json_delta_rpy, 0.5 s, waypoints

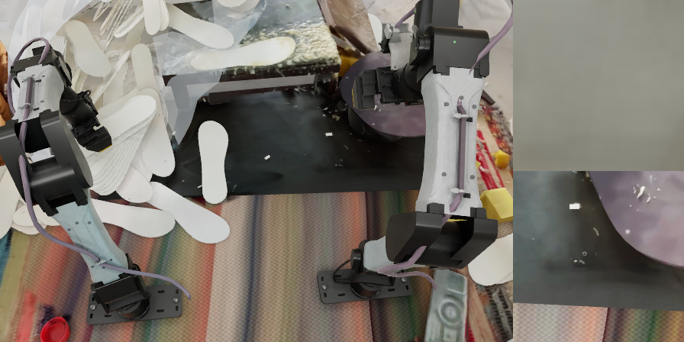R 276 -292 319, 46 0 -89, 1 -100 1, 94. L 394 341 122, 15 -11 -98, 88 46 8, 75. Camera -202 -1 893, 50 -4 -86, -9 -100 -1

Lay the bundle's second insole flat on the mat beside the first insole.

{"right": {"position": {"x": 0.1, "y": 0.0, "z": 0.3}, "rotation": {"roll": 0.0, "pitch": -0.1, "yaw": 0.0}}, "left": {"position": {"x": -16.3, "y": -42.0, "z": 52.8}, "rotation": {"roll": 8.3, "pitch": -2.4, "yaw": -19.7}, "grip": 0.74}}
